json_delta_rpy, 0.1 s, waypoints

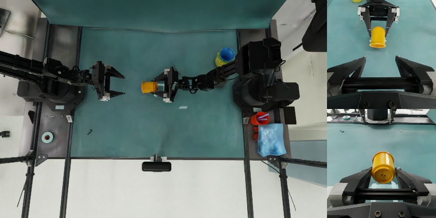R 15 26 55, 4 94 -35, 100 -4 1, 49. L 4 161 117, 1 -85 -53, -100 -1 1, 66. Camera -257 -21 941, 18 0 -98, 0 -100 0

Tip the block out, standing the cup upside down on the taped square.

{"right": {"position": {"x": 2.4, "y": 13.3, "z": 9.5}, "rotation": {"roll": -14.6, "pitch": 0.6, "yaw": -0.3}, "grip": 0.58}, "left": {"position": {"x": 0.1, "y": 16.6, "z": -0.2}, "rotation": {"roll": 11.0, "pitch": 0.1, "yaw": -0.3}, "grip": 1.00}}
